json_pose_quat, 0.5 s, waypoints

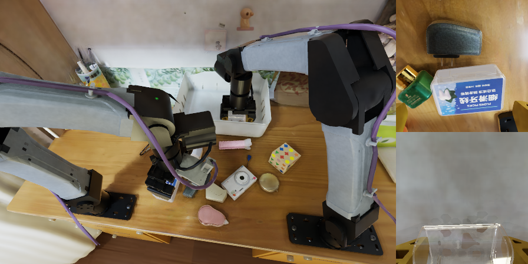R 321 -74 37, -1 -1 -100, 2 -100 1, 59. L 79 89 84, -1 4 -100, -97 22 2, 87. Camera -103 -35 543, 57 14 -81, 13 -99 -8
{"right": {"position": [0.321, -0.074, 0.037], "rotation": [0.006, 1.000, 0.010, -0.007], "gripper": 0.059}, "left": {"position": [0.079, 0.089, 0.084], "rotation": [0.009, -0.622, 0.783, 0.021], "gripper": 0.087}}

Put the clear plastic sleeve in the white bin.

{"right": {"position": [0.326, -0.078, 0.024], "rotation": [0.004, 1.000, -0.007, -0.004], "gripper": 0.018}, "left": {"position": [0.078, 0.058, 0.081], "rotation": [0.002, -0.579, 0.815, -0.002], "gripper": 0.086}}
